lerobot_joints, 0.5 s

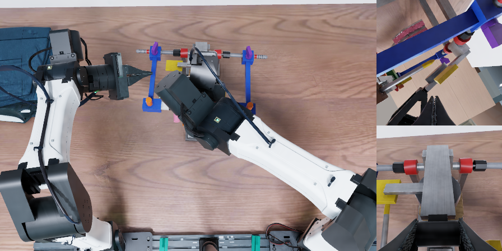R joints 51 100 87 -39 40 40, 365 25 235, 80 -4 -60, -6 -100 -1, 32. L joints 6 98 78 -44 65 -85, 387 149 231, 30 -87 -39, 87 8 49, 0. Camera 22 55 891, 33 0 -94, -1 -100 0
{"right_j1.pos": 50.8, "right_j2.pos": 100.1, "right_j3.pos": 87.1, "right_j4.pos": -38.7, "right_j5.pos": 40.0, "right_j6.pos": 39.8, "right_grip.pos": 35, "left_j1.pos": 6.3, "left_j2.pos": 98.2, "left_j3.pos": 77.7, "left_j4.pos": -44.4, "left_j5.pos": 64.6, "left_j6.pos": -85.1, "left_grip.pos": 0}

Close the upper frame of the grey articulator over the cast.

{"right_j1.pos": 49.7, "right_j2.pos": 103.6, "right_j3.pos": 90.3, "right_j4.pos": -45.7, "right_j5.pos": 34.2, "right_j6.pos": 42.7, "right_grip.pos": 24, "left_j1.pos": 6.3, "left_j2.pos": 98.2, "left_j3.pos": 77.7, "left_j4.pos": -44.4, "left_j5.pos": 64.6, "left_j6.pos": -85.1, "left_grip.pos": 0}
